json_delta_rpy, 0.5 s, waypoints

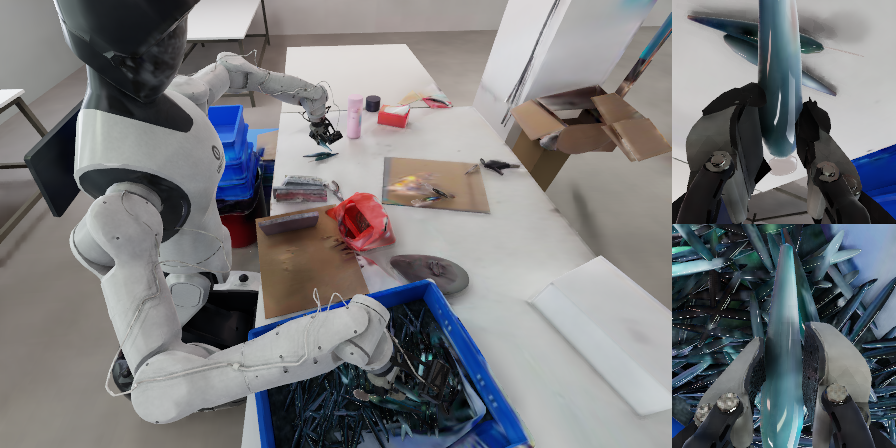R 528 -458 156, 40 -17 -90, -55 -83 -8, 21. L 391 604 133, 8 26 -96, -83 -52 -21, 16. Camera 378 -634 885, 5 68 -73, 100 -7 0

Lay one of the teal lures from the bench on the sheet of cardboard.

{"right": {"position": {"x": -25.3, "y": 33.4, "z": 33.7}, "rotation": {"roll": -1.0, "pitch": 0.4, "yaw": 12.0}, "grip": 0.00}, "left": {"position": {"x": -6.1, "y": -39.7, "z": 14.0}, "rotation": {"roll": -0.5, "pitch": 0.7, "yaw": -3.1}, "grip": 0.00}}
